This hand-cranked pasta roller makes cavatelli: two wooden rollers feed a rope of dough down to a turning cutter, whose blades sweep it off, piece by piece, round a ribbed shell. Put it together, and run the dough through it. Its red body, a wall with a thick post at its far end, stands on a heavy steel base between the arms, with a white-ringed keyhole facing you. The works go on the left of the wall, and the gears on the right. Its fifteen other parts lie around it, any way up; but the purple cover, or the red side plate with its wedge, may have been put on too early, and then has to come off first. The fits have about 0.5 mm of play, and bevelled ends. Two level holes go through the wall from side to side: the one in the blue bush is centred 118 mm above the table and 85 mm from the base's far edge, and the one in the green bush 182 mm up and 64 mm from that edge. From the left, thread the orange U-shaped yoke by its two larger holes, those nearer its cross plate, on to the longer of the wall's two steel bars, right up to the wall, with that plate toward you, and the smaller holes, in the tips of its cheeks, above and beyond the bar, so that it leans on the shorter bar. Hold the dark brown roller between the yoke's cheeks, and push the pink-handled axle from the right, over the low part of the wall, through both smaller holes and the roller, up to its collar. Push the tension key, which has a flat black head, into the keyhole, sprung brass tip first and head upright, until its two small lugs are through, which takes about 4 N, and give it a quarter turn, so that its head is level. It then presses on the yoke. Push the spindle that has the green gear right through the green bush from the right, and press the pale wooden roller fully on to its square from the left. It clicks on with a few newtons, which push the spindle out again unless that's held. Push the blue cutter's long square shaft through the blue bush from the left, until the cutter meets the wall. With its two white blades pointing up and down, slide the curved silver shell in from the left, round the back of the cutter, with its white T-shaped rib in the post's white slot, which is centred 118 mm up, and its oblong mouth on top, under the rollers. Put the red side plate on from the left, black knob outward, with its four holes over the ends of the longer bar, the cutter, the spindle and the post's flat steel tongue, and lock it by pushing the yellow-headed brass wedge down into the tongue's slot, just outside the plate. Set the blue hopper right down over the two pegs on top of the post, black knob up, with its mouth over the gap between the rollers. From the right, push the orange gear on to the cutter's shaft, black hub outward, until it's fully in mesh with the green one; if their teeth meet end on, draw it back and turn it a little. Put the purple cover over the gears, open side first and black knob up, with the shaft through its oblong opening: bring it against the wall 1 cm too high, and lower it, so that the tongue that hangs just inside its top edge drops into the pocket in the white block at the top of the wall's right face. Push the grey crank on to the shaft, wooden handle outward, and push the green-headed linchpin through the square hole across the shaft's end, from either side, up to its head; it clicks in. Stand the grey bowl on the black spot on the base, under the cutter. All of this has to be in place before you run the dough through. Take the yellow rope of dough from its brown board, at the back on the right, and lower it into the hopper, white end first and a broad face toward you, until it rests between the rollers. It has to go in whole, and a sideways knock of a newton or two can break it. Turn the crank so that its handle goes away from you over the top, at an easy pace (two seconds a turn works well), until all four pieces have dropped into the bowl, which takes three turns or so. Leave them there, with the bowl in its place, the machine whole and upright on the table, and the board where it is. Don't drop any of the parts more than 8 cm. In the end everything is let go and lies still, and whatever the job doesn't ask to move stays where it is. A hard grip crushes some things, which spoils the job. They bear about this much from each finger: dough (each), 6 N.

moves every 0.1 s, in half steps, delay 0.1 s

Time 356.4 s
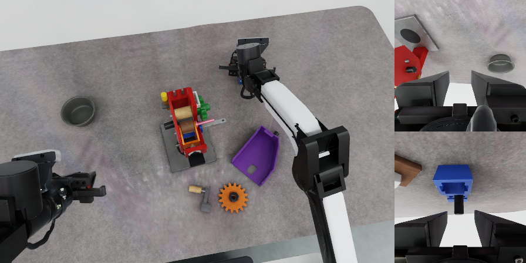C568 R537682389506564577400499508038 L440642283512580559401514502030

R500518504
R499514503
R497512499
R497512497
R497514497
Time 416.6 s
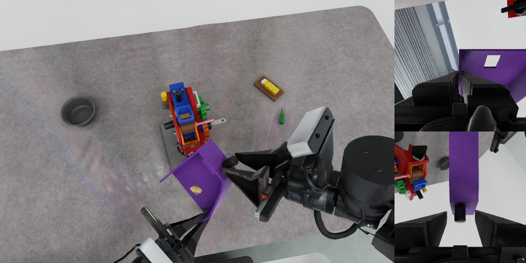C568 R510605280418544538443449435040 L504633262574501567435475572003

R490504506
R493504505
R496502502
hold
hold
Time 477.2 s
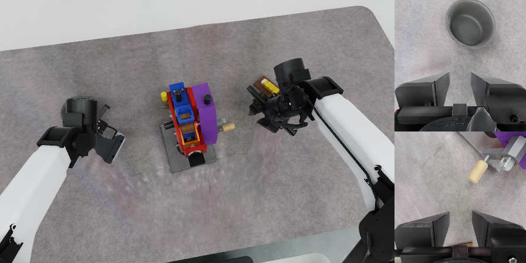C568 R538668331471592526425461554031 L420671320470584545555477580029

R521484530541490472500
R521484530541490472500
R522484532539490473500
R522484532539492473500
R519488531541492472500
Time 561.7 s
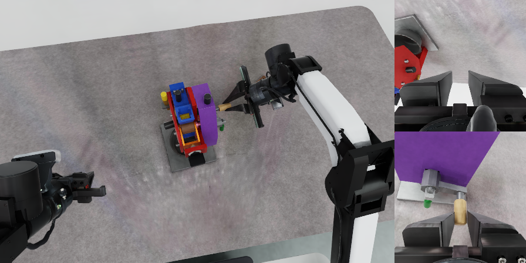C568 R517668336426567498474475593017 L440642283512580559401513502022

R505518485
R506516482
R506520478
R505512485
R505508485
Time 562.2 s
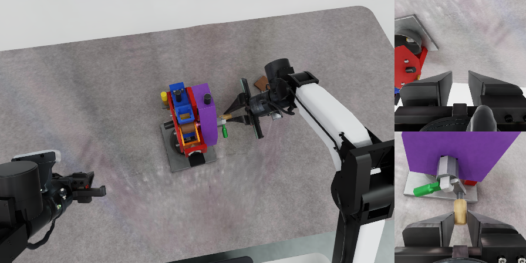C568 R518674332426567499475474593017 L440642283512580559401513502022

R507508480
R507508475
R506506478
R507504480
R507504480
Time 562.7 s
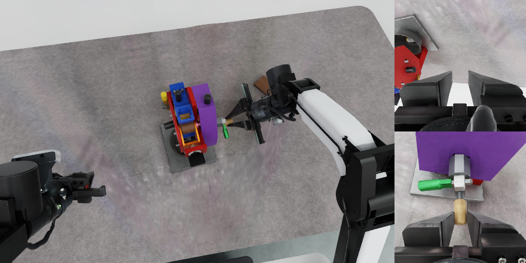C568 R519675329426567499475474593017 L440642283512580559401513502022

R505504481
R505502485
R504502490
R503502492
R503502492
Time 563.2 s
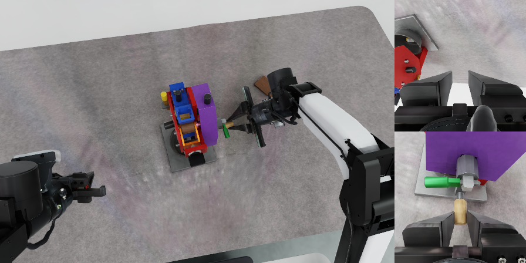C568 R519675327426567499475474593017 L440642283512580559401513502022

R503502492
R503500492
R501500493
R502502495
R502500495
R501500497
hold
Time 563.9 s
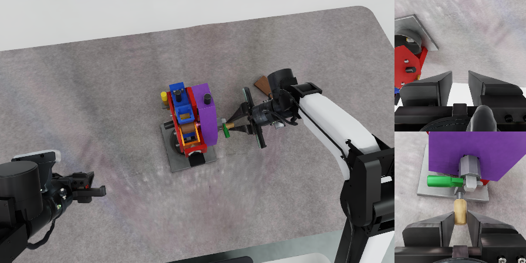C568 R519675326426568498475475593017 L440642283512580559401513502022

hold
hold
R506496478
R512490456
R513476453
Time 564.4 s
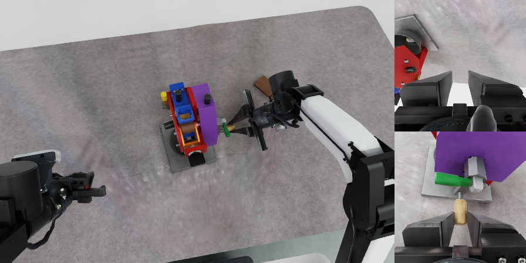C568 R520675323426568498474475594017 L440642283512580559401513502022

R511464459
R509452468
R506444478
R500438494
R494436507
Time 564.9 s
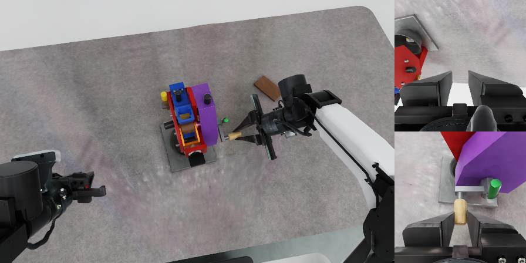C568 R523664315427569497474476594017 L440642283512580559401513502022

R490438524
R487444538
R483464548
R482478555
R481494560
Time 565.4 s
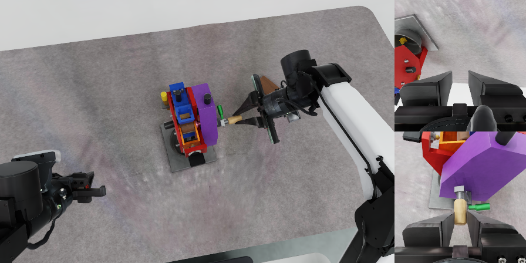C568 R521653323427568497474476593017 L440642283512580559401513502022

R481508560
R484526554
R485538547
R489550535
R491558525
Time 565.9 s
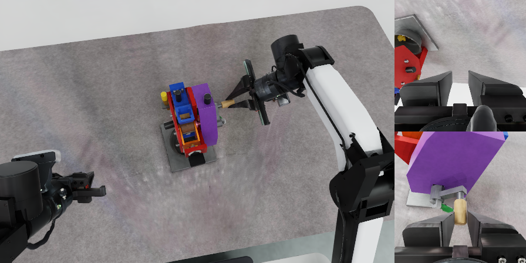C568 R517659336426567498474475593017 L440642283512580559401513502022

R494564507
R500568494
R505560474
R505540470
R507518469510500502490
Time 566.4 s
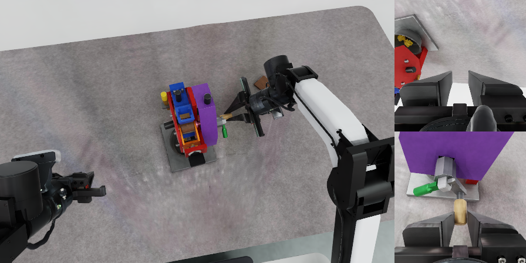C568 R518674331427569495474480594017 L440642283512580559401513502022

R509512464510500502490
R510498457507500501490
R511490454
R511476459
R510464461
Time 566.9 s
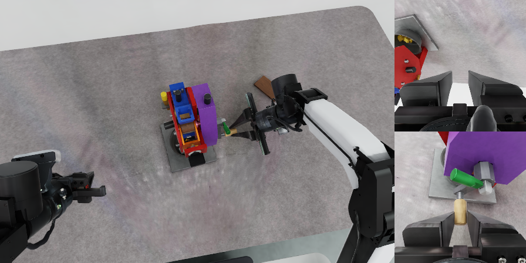C568 R521674320426567497474476594017 L440642283512580559401513502022

R506454472
R504446479
R500442496
R495438509
R491442525
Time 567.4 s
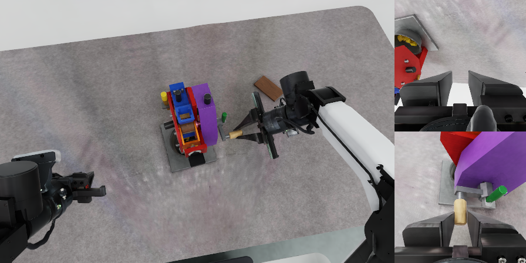C568 R523661316427568497474476593017 L440642283512580559401513502022

R487448538
R485466547
R482478555
R481494560
R481510560
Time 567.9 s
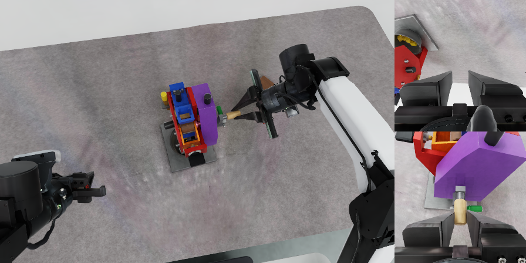C568 R520653326427568497474475593017 L440642283512580559401513502022

R483526553
R484538546
R488550533
R491560525
R494564507
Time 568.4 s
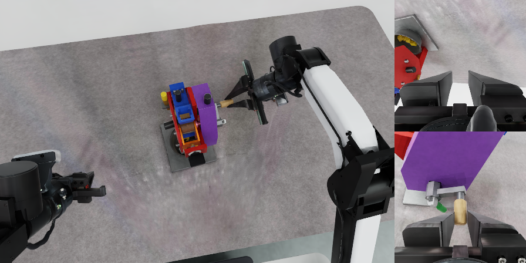C568 R517660336426567498474475593017 L440642283512580559401513502022

R499566492
R499540492
R498518490
R500512489509500505490
R501516487506500504490
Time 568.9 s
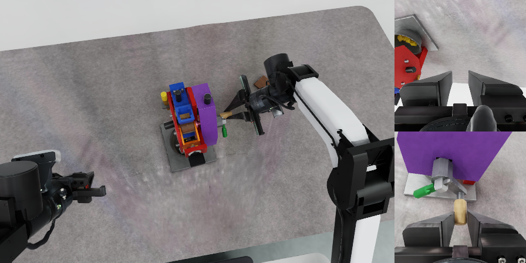C568 R518673333428569496474478594017 L440642283512580559401513502022

R498506496506500504490
R499502498507500501490
R500500494
R501500491
R500500494
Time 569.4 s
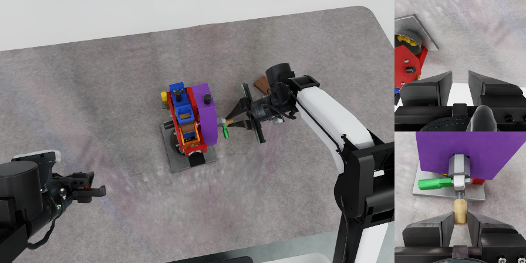C568 R519675328427568496474478594017 L440642283512580559401513502022

R500500494
R500500494
R500500494
R499500498
hold
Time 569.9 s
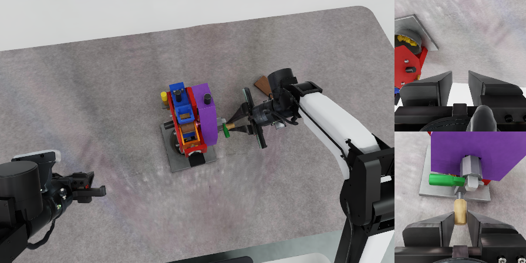C568 R520675326427568497474476594017 L440642283512580559401513502022

R497500503
R497500503
R497500503
R497500503
hold
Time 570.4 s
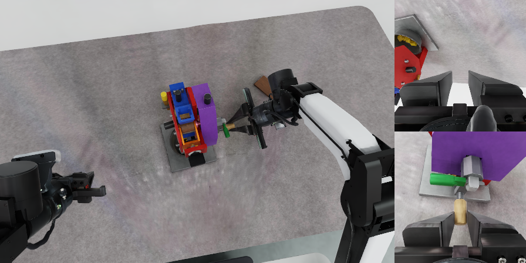C568 R520675326426568497474476594017 L440642283512580559401513502022

R504494479
R511488454
R513474449
R510462457
R509452468
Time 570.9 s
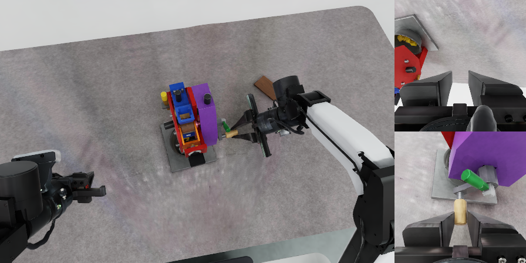C568 R522672319427568498474474593017 L440642283512580559401513502022

R506444478
R500438496
R497436508
R492442523
R489448537
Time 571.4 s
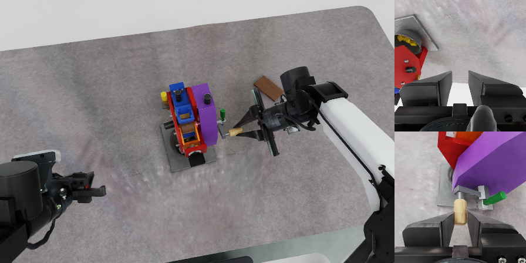C568 R522659317427569498474475593017 L440642283512580559401513502022

R487466547
R485478554
R485498554
R485512552
R487526547
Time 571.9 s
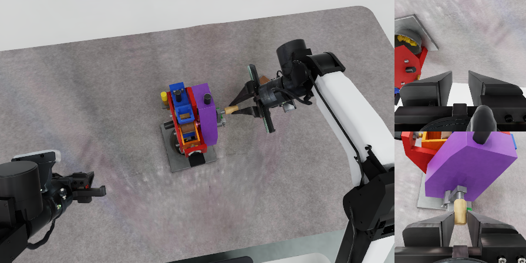C568 R518654331427568498474474593017 L440642283512580559401513502022

R487538542
R491548530
R493556520
R500560504
R501562493
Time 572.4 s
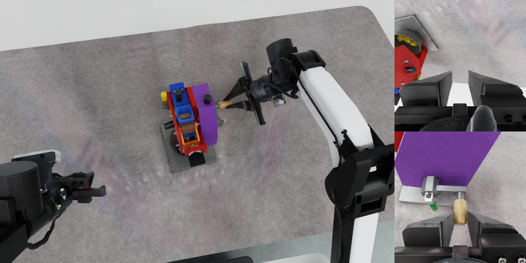C568 R517664337427568498474475593017 L440642283512580559401513502022

R501536493
R502518488
R505514485506500504490
R506520482
R501510493
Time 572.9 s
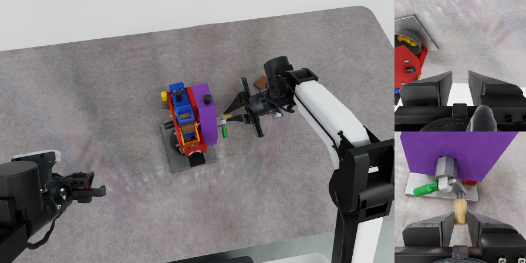C568 R518674332427568496474477594017 L440642283512580559401513502022

R501502493
R504502488
R505504485
R504502488
R504500488
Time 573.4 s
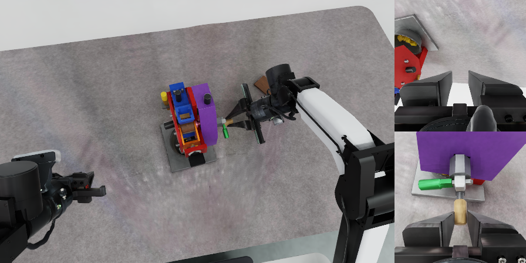C568 R519675329426568497474476594017 L440642283512580559401513502022

R504500488
R504502488
R503500492
hold
hold
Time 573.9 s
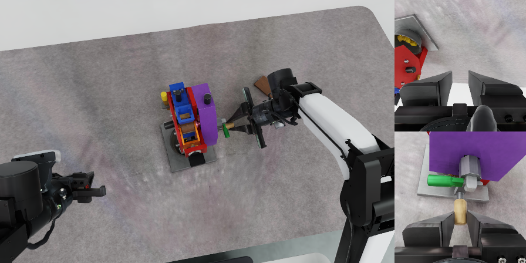C568 R519675326426568498474475593017 L440642283512580559401513502022

hold
hold
R500500500500500500523
R500500500500500500523
R500500500500500500517
hold
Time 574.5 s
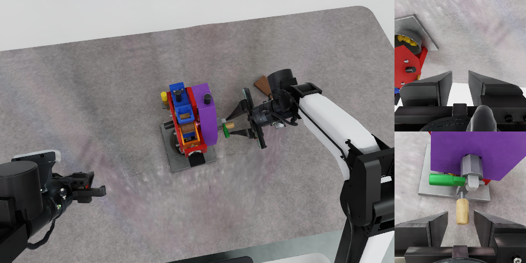C568 R520676326427568498474475593037 L440642283512580559401513502022

hold
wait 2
R505492502
R512488502
R523476499
R536464498
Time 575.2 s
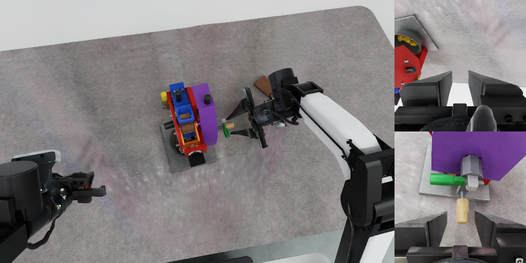C568 R521675326427568497474475593039 L440642283512580559401513502022

R548450491
R556446483
R558444474
R558444467
R544456471
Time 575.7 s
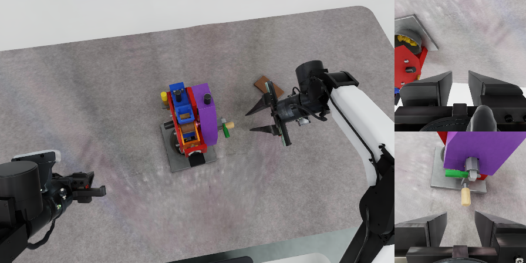C568 R533663323427568498475475593039 L440642283512580559401513502022

R530468479
R512484488
R502492495
R497496499
R497496499
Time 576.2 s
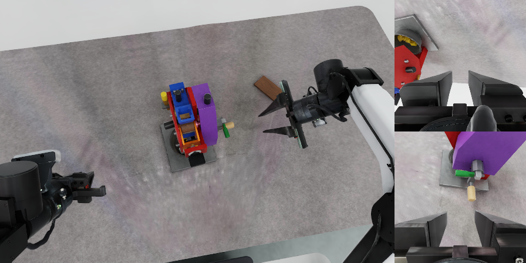C568 R539658320427568498474475593039 L440642283512580559401513502022

R497496499
R497496499
hold
hold
hold
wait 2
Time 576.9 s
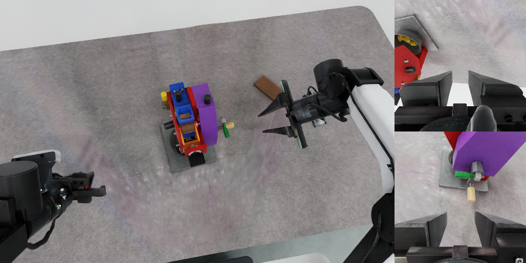C568 R539658320426567498474475593039 L440642283512580559401513502022

hold
hold
hold
hold
hold
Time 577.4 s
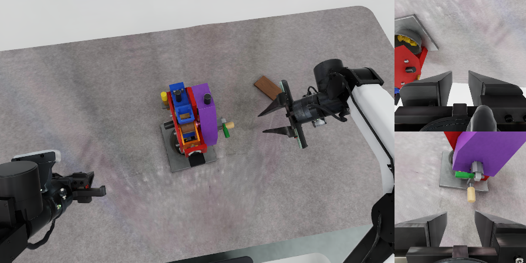C568 R539658320426567498474475593039 L440642283512580559401513502022

hold
hold
hold
hold
hold
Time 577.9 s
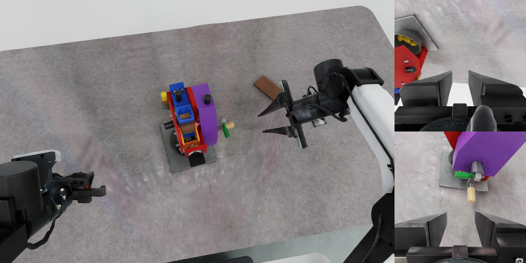C568 R539658320426567498474475593039 L440642283512580559401513502022

done
